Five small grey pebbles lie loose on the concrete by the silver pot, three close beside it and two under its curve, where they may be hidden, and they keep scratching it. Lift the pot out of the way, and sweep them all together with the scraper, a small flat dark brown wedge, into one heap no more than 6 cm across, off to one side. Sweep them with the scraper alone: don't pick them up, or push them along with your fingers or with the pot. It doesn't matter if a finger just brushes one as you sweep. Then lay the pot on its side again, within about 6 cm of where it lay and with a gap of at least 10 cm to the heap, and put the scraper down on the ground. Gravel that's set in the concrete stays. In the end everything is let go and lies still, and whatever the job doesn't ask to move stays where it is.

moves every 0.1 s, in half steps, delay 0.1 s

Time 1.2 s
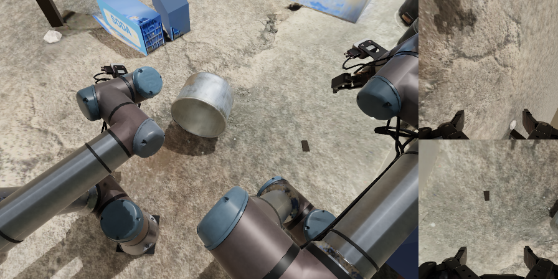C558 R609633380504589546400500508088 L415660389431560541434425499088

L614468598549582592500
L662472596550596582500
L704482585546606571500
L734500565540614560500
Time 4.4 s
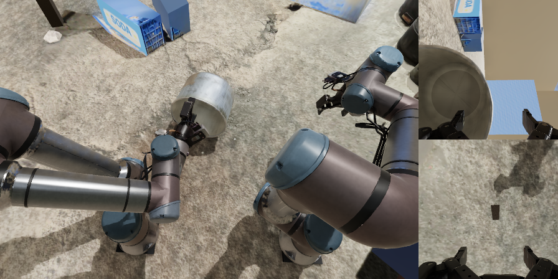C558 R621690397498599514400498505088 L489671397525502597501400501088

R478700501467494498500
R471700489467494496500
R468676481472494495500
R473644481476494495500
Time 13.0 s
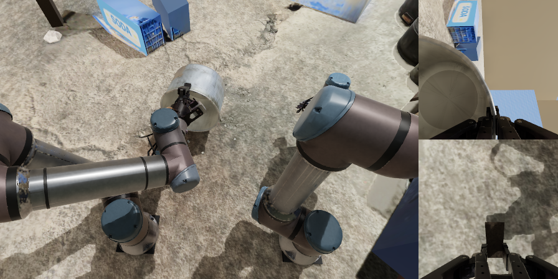C558 R615724395501600492400501501026 L472660414507502600500400502005

L198492478500430500496
L265496474500446500496
L168496434500420500496
L241498440500438500496
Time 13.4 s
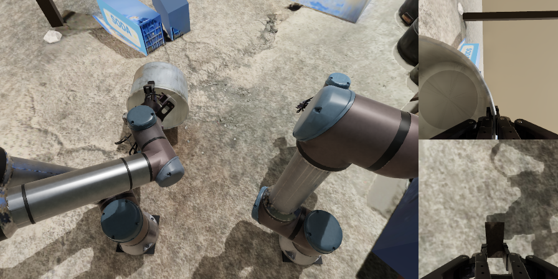C558 R615724395501600492400502501026 L441659412483502598500400502005

L206498404500426500496
L285500421500446500496
L310500420500452500496
L374502442500468500496
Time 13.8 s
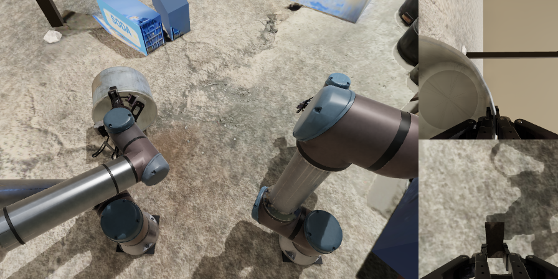C558 R615724395501600492400501501026 L413659404459502591499400502005

L420502461500480500496
L456502477500488500496
L479500487500494500496
L489500493
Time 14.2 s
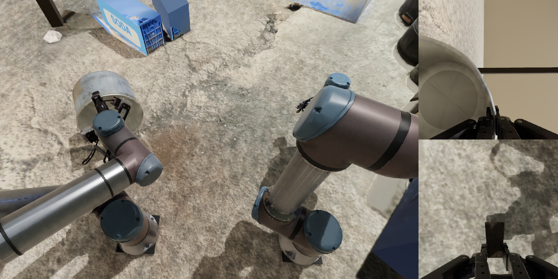C558 R615724395501600492400501501026 L401659399449502586499400502005

L493500495
L496500498
hold
hold
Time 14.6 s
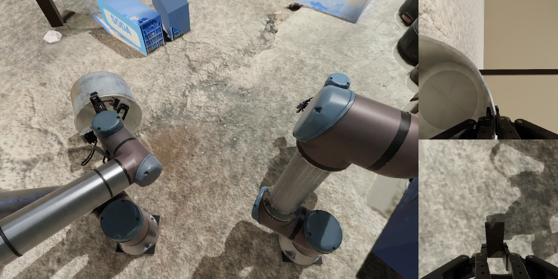C558 R615724395501600492400501501026 L400659398449502586499400502005

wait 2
R490500510501496502490
R459500540506484506490
R408498581511464512490
R342496626520440518490
R266496663526418524490
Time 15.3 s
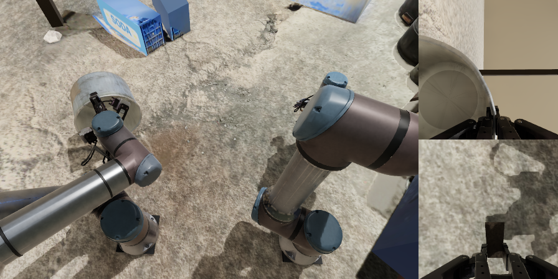C558 R611724399499600494400499495026 L400659398449502586499400502005

R296496635522430522490
R235496642527414526490
R296496600520436518490
R223494605524418525490
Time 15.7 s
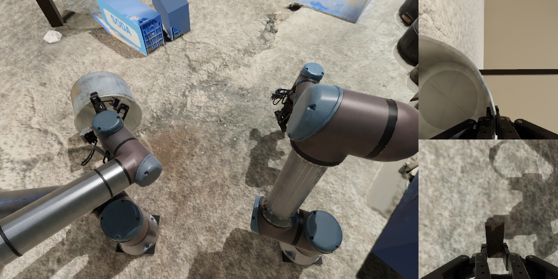C558 R585724416490600502407492464026 L400659398449502586499400502005

R282494575518438519490
R202492571523418528490
R265492549519436521490
R185490535523416528490
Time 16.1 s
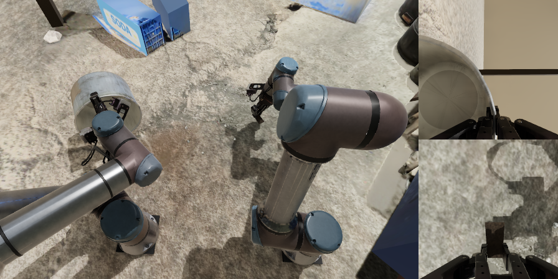C558 R551723428478597506426488434026 L400659398449502586499400502005

R255492520518436522490
R184490498522418529490
R257492491518438522490
R199488464521424527490
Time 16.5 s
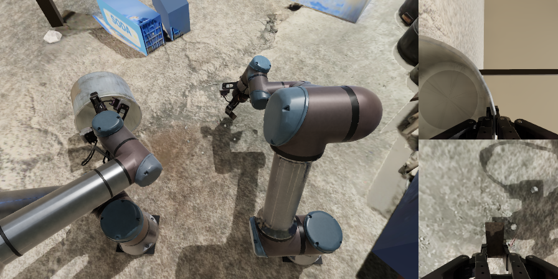C558 R522723430468594506447487416026 L400659398449502586499400502005

R272490466515442521490
R231488439518432527490
R299492448512448521490
R276490429513442522490
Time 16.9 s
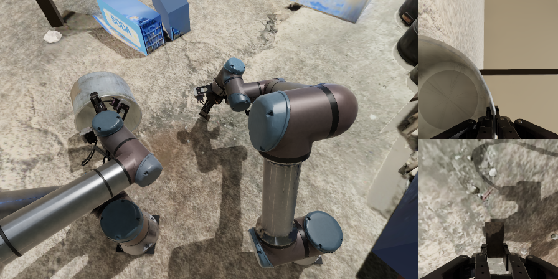C558 R487722425456590501477490403026 L400659398449502586499400502005

R285490421513444522490
R316492426511452519490
R367494443508466514490
R419496464505480509490
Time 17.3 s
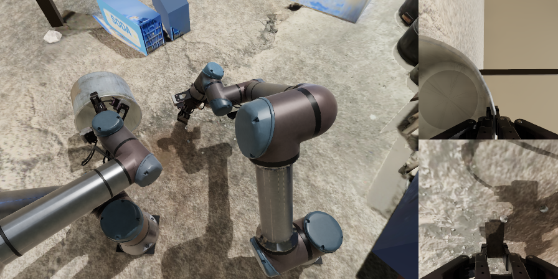C558 R464721416449586495499494400026 L400659398449502586499400502005

R457496481503490505490
R477496492502494503490
R489496497
R493498500
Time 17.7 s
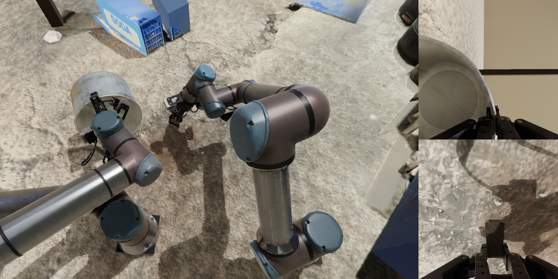C558 R459721413448585494503494400026 L400659398449502586499400502005

R496498500
hold
hold
hold
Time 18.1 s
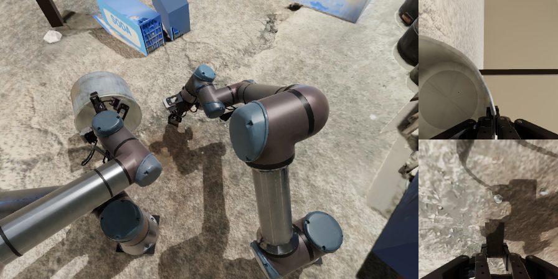C558 R458720413447585494504495400026 L400659398449502586499400502005

hold
R509510499501500502490
R514520496502498503490
R520532495503496505490
R519530493502496503490
R523528496
R524524498
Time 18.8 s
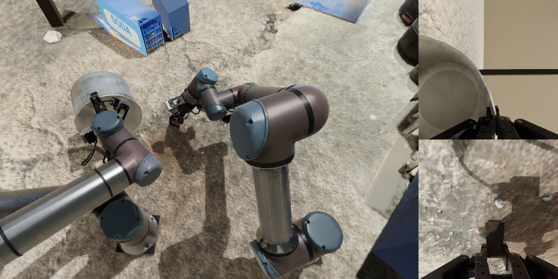C558 R460723413446584494506497400026 L400659398449502586499400502005

R532518500
R540514502
R546510503
R538504501
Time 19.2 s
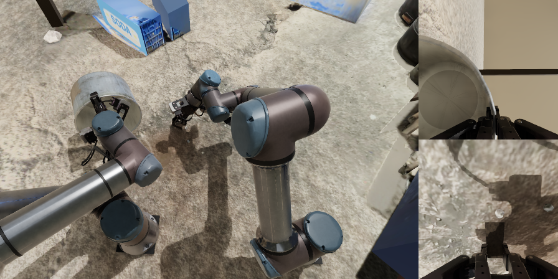C558 R463725413445584494506497400026 L400659398449502586499400502005

R540504502
R500500500
hold
R495500499
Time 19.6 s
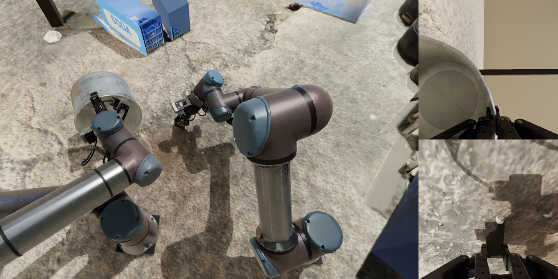C558 R465725414445583494506497400026 L400659398449502586499400502005

R495500499
R495500499
hold
hold
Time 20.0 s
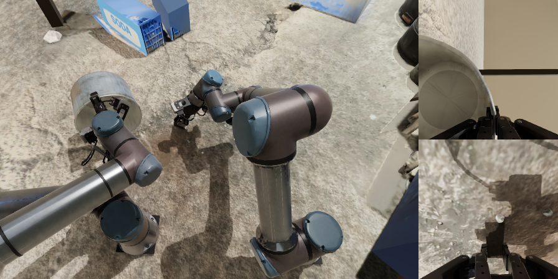C558 R464725414445584494506497400026 L400659398449502586499400502005

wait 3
R496490500
R488480500
R483470498
R483470498
R480462498
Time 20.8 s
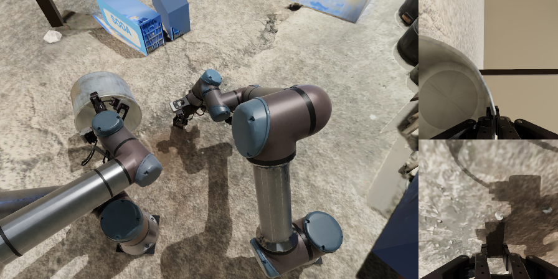C558 R463724413446584493506496400026 L400659398449502586499400502005

R478460499
R481464499
R486472499
R491480501
